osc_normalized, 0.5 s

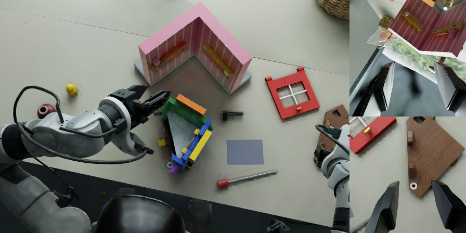R 289 -357 60, 50 -8 -86, -16 -99 0, 41. L 282 48 284, 70 -46 -55, 18 85 -49, 50. Camera 77 -32 936, 25 5 -97, 20 -98 0

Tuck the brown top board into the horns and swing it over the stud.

[0.000, 0.000, 0.000, 0.000, 0.000, 0.000, 0.00, 0.028, -0.004, 0.092, 0.152, -0.140, -0.071, -0.23]
